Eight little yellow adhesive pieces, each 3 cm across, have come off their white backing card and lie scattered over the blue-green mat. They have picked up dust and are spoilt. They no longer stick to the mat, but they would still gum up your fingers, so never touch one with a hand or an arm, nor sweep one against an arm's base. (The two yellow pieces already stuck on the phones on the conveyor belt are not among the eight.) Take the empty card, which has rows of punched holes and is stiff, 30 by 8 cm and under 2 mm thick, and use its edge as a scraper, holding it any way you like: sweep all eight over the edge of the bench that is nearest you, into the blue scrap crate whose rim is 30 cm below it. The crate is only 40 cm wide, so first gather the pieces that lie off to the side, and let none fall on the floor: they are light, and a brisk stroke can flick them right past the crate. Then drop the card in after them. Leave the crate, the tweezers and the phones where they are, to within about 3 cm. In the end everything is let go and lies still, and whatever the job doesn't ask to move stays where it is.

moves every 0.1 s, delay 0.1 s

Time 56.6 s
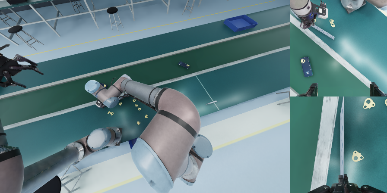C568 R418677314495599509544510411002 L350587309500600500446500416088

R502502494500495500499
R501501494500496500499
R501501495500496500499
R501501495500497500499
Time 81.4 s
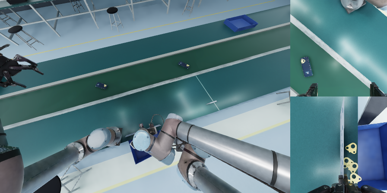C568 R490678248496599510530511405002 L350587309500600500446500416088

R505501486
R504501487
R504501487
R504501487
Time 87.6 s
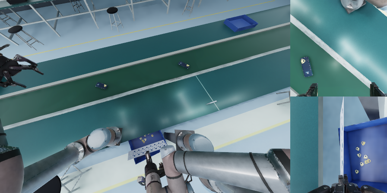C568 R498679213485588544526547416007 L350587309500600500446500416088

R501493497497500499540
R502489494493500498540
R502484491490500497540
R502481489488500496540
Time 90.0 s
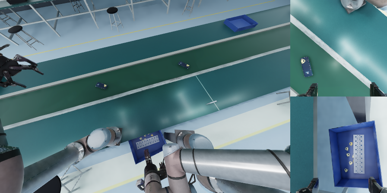C568 R500673209490594532528533410088 L350587309500600500446500416088

hold
hold
hold
hold
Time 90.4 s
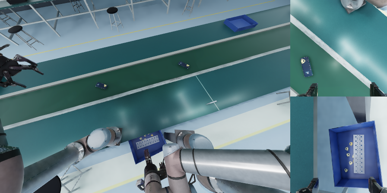C568 R500673209490594532528533410088 L350587309500600500446500416088

done
